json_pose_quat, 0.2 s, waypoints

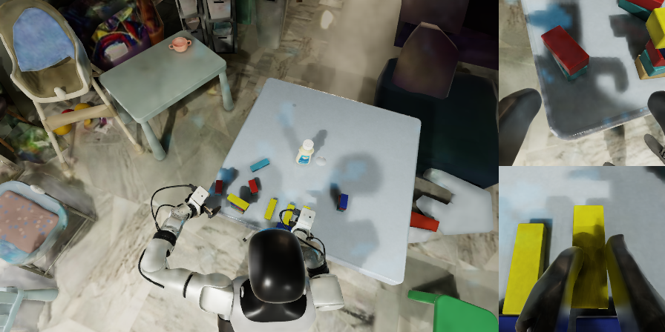R 258 -155 42, 70 -32 -64, -41 -91 2, 26. L 337 190 58, 55 -53 -65, -69 -72 1, 77. Camera -37 54 1019, 47 -1 -88, -3 -100 0
{"right": {"position": [0.258, -0.155, 0.042], "rotation": [0.095, 0.887, -0.185, 0.412], "gripper": 0.026}, "left": {"position": [0.337, 0.190, 0.058], "rotation": [0.161, 0.843, -0.336, 0.389], "gripper": 0.077}}

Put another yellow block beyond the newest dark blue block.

{"right": {"position": [0.257, -0.153, 0.042], "rotation": [0.088, 0.888, -0.182, 0.413], "gripper": 0.000}, "left": {"position": [0.337, 0.193, 0.059], "rotation": [0.156, 0.844, -0.334, 0.389], "gripper": 0.078}}
